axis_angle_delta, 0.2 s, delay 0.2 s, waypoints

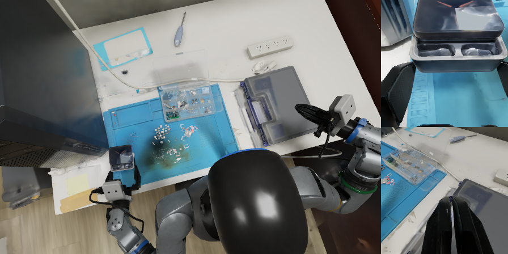R 181 -239 198, 72 58 -39, 62 -78 -1, 3. L 119 301 42, 90 -5 -43, -5 -100 1, 76. Camera 78 84 709, 21 -4 -98, -20 -98 0

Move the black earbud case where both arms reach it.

right position: 1.3 2.5 -2.3; rotation: -0.32 0.27 0.91 11.7; gripper: 0.0
left position: 2.3 -5.2 0.0; rotation: 0.01 0.02 -1.00 19.7; gripper: 5.5
